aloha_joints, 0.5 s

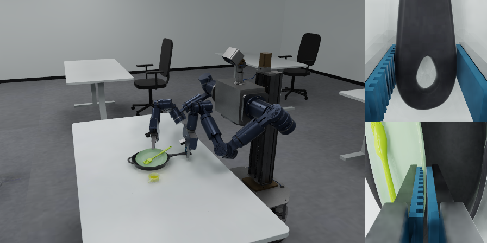R joints 152 -86 36 77 61 -62 -99, 606 -53 58, 32 70 -64, -27 -58 -77, 2. L joints -133 -109 152 -97 -36 116 -75, 435 56 34, 6 -19 -98, -16 -97 18, 33. Torso joints 382. Base. Head 0 48. Camera 1110 1622 859, -36 -87 -34, -92 38 0
[-2.323, -1.898, 2.656, -1.687, -0.623, 2.022, -1.303, 0.36, 2.654, -1.498, 0.620, 1.345, 1.057, -1.080, -1.733, 0.03, 0.382, 0.000, 0.000, 0.000, 0.001, 0.837]

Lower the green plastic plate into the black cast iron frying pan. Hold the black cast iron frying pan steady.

[-2.323, -1.898, 2.656, -1.687, -0.623, 2.022, -1.303, 0.00, 2.632, -1.517, 0.654, 1.334, 1.029, -1.098, -1.756, 0.00, 0.382, 0.000, 0.000, 0.000, 0.000, 0.836]
